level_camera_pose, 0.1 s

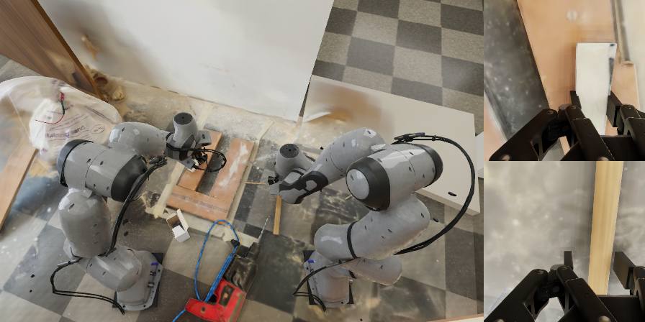R 185 1171 460, 5 100 -3, -99 5 15, 50. L -222 1151 598, 0 100 -1, -82 0 57, 33. Camera 1192, 0 89 46, 100 0 0
R546793365505600497401505515050 L445788400500600499418500557033

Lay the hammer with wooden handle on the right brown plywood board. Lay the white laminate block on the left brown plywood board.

R545793365505600497401505516010 L445788399501600500417500555060
